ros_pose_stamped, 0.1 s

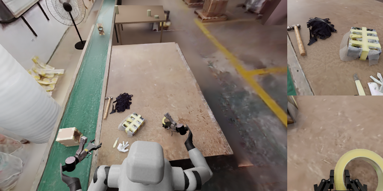R 502 -180 59, 53 44 -73, 64 -77 0, 21. L 256 430 157, 76 -32 -57, -37 -93 2, 71. Camera -58 0 1222, 62 4 -78, 5 -100 -1
right_pose: {position: {x: 0.5022, y: -0.1797, z: 0.0589}, orientation: {x: -0.873, y: -0.318, z: -0.349, w: 0.126}}
right_gripper: {position: 0.0211}
left_pose: {position: {x: 0.2556, y: 0.4297, z: 0.1570}, orientation: {x: 0.870, y: -0.162, z: 0.455, w: 0.097}}
left_gripper: {position: 0.0706}

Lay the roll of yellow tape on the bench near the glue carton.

right_pose: {position: {x: 0.5134, y: -0.1057, z: 0.0614}, orientation: {x: -0.861, y: -0.344, z: -0.349, w: 0.136}}
right_gripper: {position: 0.0000}
